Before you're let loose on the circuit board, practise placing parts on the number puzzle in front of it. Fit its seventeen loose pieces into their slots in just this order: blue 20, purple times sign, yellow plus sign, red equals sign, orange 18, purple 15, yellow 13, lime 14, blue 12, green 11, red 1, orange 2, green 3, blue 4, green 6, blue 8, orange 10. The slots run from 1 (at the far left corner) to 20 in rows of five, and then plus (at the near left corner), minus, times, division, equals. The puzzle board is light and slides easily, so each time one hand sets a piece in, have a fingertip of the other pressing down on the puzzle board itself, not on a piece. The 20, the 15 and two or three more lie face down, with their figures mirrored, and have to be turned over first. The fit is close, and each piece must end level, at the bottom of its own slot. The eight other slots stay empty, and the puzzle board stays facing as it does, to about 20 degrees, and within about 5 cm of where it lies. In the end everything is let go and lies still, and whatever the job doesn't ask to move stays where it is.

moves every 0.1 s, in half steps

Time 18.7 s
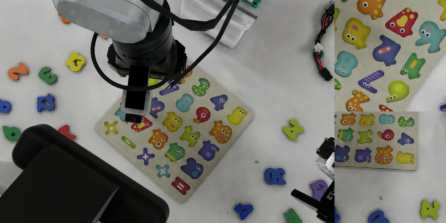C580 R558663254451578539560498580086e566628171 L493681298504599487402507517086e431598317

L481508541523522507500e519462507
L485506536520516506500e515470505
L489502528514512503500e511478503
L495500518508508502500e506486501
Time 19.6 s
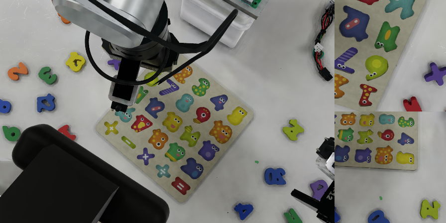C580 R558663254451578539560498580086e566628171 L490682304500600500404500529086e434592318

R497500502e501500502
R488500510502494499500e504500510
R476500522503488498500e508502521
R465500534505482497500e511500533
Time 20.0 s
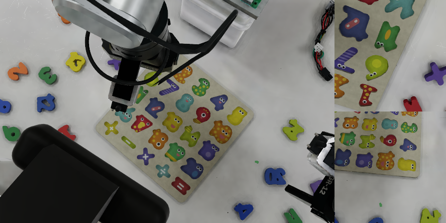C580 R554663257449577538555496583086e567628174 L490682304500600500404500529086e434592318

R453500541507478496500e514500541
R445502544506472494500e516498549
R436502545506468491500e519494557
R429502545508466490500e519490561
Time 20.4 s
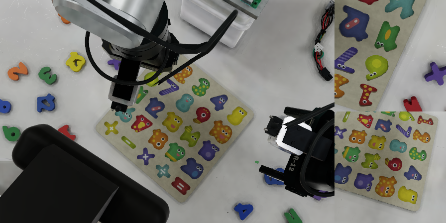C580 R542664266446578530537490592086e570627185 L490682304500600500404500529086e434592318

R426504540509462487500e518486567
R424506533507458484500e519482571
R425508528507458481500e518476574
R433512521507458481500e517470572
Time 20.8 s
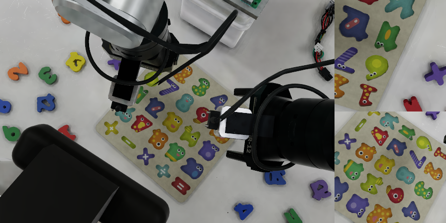C580 R527666272447583519508482598086e573623199 L490682304500600500404500529086e434592318

R441518511508456479500e514464571
R452524506506458475500e511460571
R465528501505458473500e509456567
R481528496504460472500e509450563
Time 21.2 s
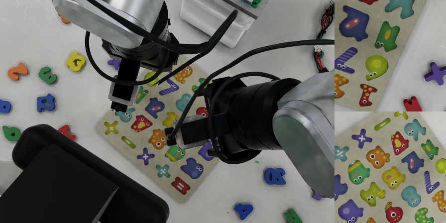C580 R517671273458590508474480595086e576615213 L490682304500600500404500529086e434592318

R496530490502464470500e507448557
R508530490504466472500e504448552
R520530490504468472500e503448546
R532528491502472470500e501448539
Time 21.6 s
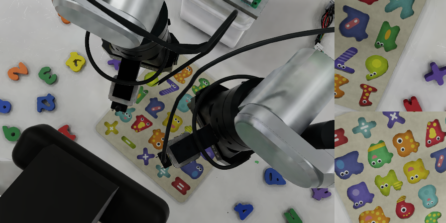C580 R519677271476597502449486585086e577605223 L490682304500600500404500529086e434592318

R540524492502474473500e499450536
R543518494501478476500e499452529
R546514495501482476500e499458524
R543510497502484480500e497464518
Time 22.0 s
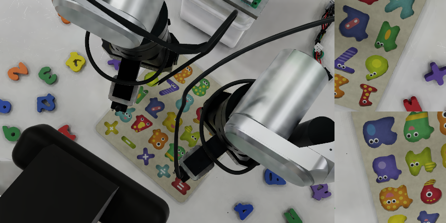C580 R528681269493600500435495576086e576596228 L490682304500600500404500529086e434592318

R537508498500488486500e499470513
R528504499500492488500e499478510
R519502500500496493500e499486506
R508500502e499494503
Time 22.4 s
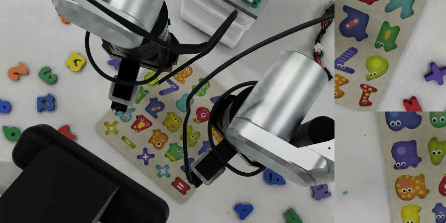C580 R532681269500600500431500573086e576592230 L490682304500600500404500529086e434592318

hold
hold
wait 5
R507504493500498500500e505506490
R527516479499492503500e519518462
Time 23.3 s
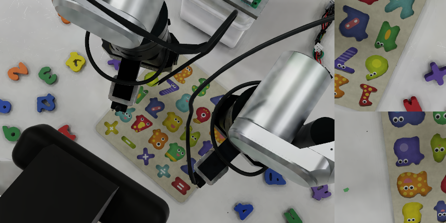C580 R534682269500600500430499571086e577593227 L490682304500600500404500529086e434592318

R552528458500484504500e534530427
R573536440500482504500e540534402
R580536428500482500500e534526396
R572528431498486497500e524516410
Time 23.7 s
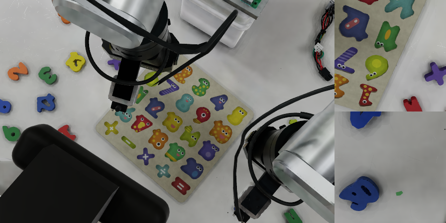C580 R549689257499600500420499561086e584598211 L490682304500600500404500529086e434592318

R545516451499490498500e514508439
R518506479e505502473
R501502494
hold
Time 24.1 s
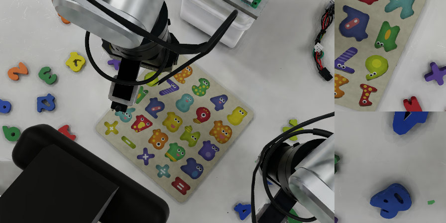C580 R554690253500600500419500558086e585600204 L490682304500600500404500529086e434592318

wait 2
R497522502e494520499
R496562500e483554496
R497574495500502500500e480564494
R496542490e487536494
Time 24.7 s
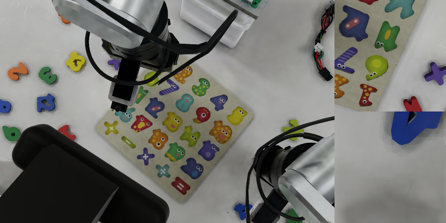C580 R553700252500600500419500558086e583607204 L490682304500600500404500529086e434592318

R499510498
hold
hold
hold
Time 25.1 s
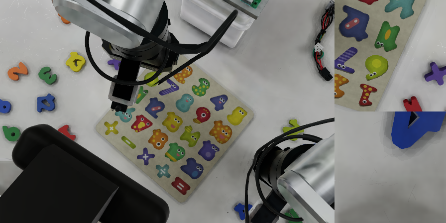C580 R553701252500600501419500559086e582608203 L490682304500600500404500529086e434592318

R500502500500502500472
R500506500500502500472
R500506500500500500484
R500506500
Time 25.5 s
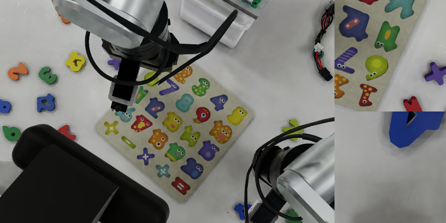C580 R553701253500600501419499559059e582608203 L490682304500600500404500529086e434592318

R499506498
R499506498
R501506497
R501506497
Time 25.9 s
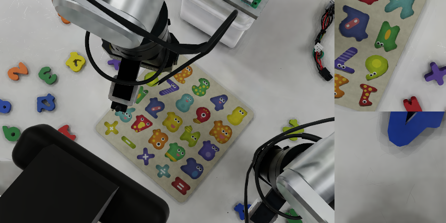C580 R553702253500600501419499559059e582609203 L490682304500600500404500529086e434592318

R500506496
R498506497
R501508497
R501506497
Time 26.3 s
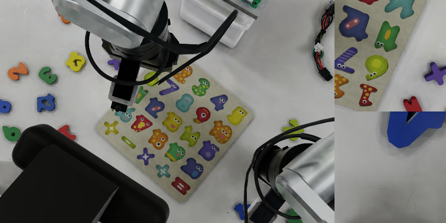C580 R553703253500600501419499559059e582609204 L490682304500600500404500529086e434592318

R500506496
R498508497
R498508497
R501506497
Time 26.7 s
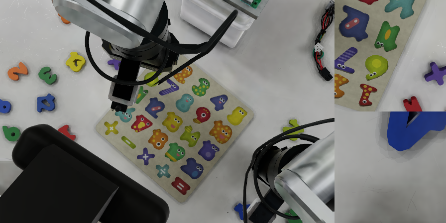C580 R553704253500600501419499559059e581610204 L490682304500600500404500529086e434592318

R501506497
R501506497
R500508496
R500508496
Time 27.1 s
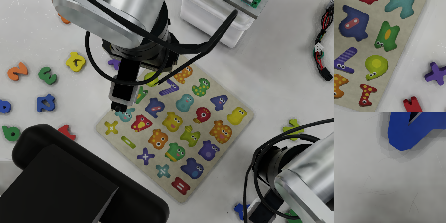C580 R553705253500600501419499559059e581610204 L490682304500600500404500529086e434592318

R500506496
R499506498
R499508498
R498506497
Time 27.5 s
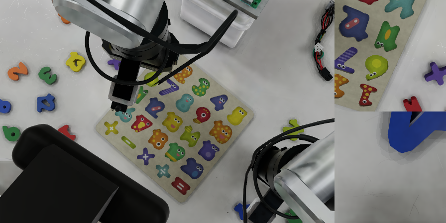C580 R553705253500600501419499559059e581610204 L490682304500600500404500529086e434592318

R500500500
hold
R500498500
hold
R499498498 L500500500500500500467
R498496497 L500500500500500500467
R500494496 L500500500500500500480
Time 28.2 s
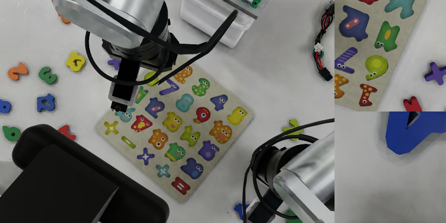C580 R553705253500600501419499559059e581610204 L490682304500600500404500529055e434592318

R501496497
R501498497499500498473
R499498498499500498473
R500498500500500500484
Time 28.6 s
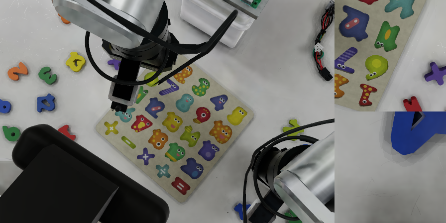C580 R553705252500600501419500559033e581610204 L490682304500600500404500529054e434592318

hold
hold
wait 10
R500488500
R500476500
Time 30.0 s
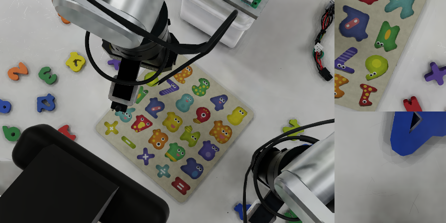C580 R553703252500600500419500559032e582609204 L490682304500600500404500529054e434592318

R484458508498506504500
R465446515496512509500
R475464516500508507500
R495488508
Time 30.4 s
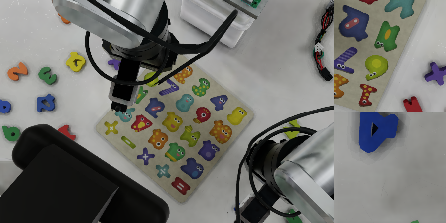C580 R548695254496600499422497563032e582607205 L490682304500600500404500529054e434592318

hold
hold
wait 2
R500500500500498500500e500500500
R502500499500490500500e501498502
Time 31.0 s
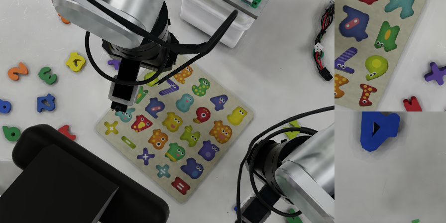C580 R548695254496600499421497562032e583606205 L490682304500600500404500529054e434592318

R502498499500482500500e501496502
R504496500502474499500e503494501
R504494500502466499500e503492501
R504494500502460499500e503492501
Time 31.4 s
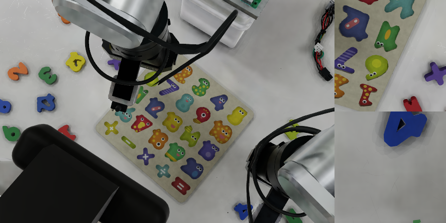C580 R550694254497600499410497544032e583605205 L490682304500600500404500529054e434592318

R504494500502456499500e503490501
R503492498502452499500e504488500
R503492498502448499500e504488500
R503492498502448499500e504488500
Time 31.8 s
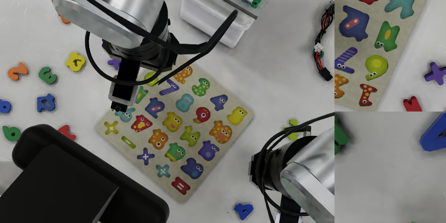C580 R551693254498600499400498508032e584603205 L490682304500600500404500529054e434592318

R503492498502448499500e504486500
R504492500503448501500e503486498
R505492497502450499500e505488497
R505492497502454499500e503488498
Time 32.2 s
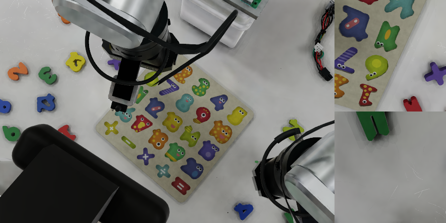C580 R552691253499600500404499471032e585601205 L490682304500600500404500529054e434592318

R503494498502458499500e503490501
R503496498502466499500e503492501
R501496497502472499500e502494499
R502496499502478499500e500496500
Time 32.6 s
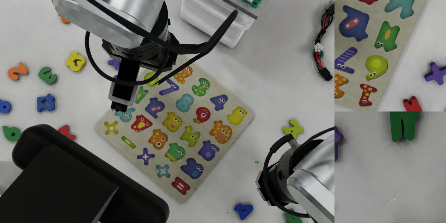C580 R553690253500600500414500449032e585599204 L490682304500600500404500529054e434592318

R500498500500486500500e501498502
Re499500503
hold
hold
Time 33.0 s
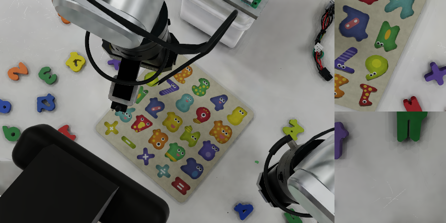C580 R553690253500600500416500446032e585599204 L490682304500600500404500529054e434592318

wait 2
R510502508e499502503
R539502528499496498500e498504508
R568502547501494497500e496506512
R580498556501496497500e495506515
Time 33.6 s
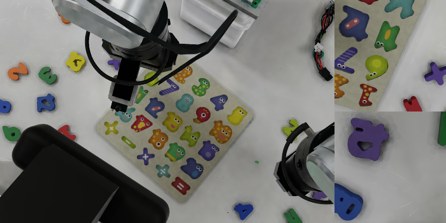C580 R562691259501600499418500442032e585599206 L490682304500600500404500529054e434592318

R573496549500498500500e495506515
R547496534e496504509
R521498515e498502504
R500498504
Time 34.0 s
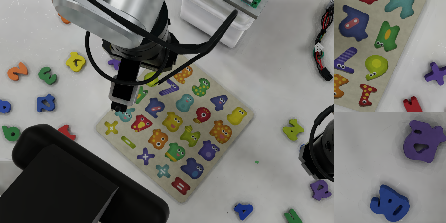C580 R570690264501600499419500442032e584600208 L490682304500600500404500529054e434592318

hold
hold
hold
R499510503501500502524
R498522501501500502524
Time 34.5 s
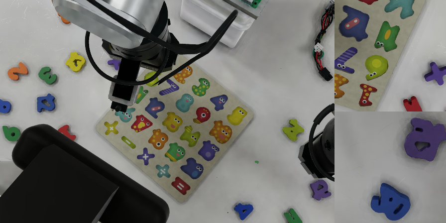C580 R570691265500600500419500442047e584601208 L490682304500600500404500529054e434592318

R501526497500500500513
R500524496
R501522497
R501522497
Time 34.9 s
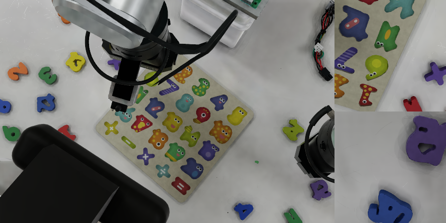C580 R570695265500600500419500442054e583603208 L490682304500600500404500529054e434592318

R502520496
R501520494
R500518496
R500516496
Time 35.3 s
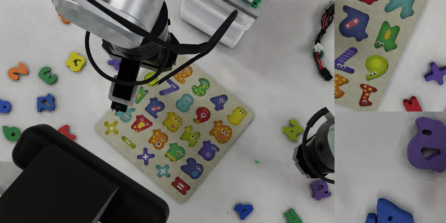C580 R570698265500600500419500442054e582605209 L490682304500600500404500529054e434592318

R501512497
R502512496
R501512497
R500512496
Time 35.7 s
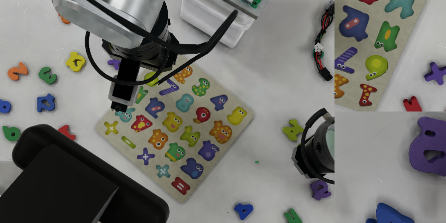C580 R570700265500600500419500442054e582606209 L490682304500600500404500529054e434592318

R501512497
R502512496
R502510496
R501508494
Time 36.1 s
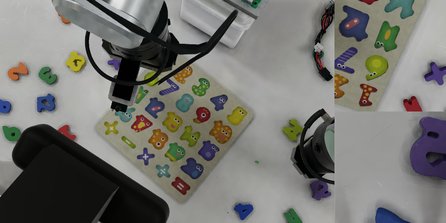C580 R570701265500600500419500442054e581607210 L490682304500600500404500529054e434592318

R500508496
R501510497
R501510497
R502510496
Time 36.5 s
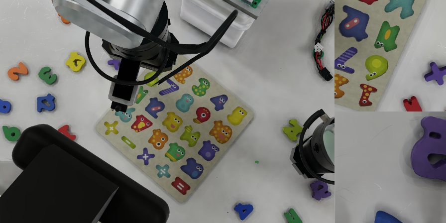C580 R570703265500600500419500442054e581607210 L490682304500600500404500529054e434592318

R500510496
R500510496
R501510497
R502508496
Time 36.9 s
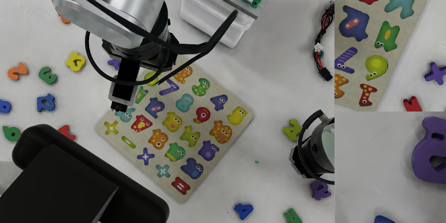C580 R570704265500600500419500442054e581608210 L490682304500600500404500529054e434592318

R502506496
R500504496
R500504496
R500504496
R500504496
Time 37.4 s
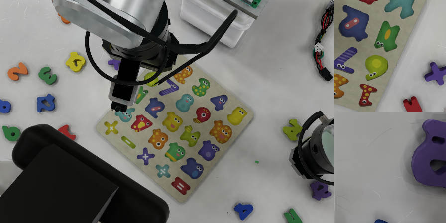C580 R570704265500600500419500442054e581608210 L490682304500600500404500529054e434592318

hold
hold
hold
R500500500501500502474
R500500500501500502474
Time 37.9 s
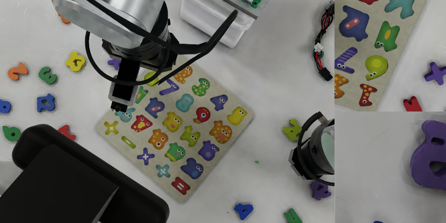C580 R570705264500600500419500441042e581608210 L490682304500600500404500529054e434592318

R500500500500502500485
R501500502500502500490
R501500502500500500490
R500498500500500500490
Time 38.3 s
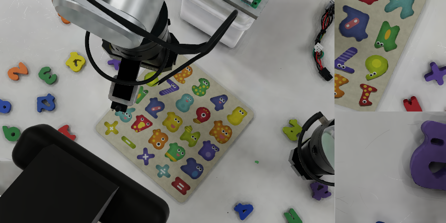C580 R570705264500600500419500442040e581608210 L490682304500600500404500529054e434592318

R500498500
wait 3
R500488500
R500476500
R473446505499510510490
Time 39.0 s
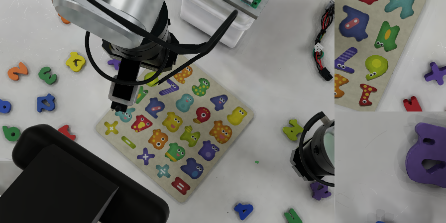C580 R569701264498600499417498444040e581606209 L490682304500600500404500529054e434592318

R446420508498520523490
R464446511500512514490
R494484506
hold
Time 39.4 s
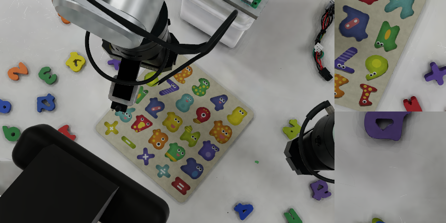C580 R563692265490600499414491450040e583603208 L490682304500600500404500529054e434592318

hold
R492502498499500503490e499502498
R474504493499506510490e500506496
R449508487496516519490e497512492
R427508482493524530490e496516490
R405506480491532539490e494522487
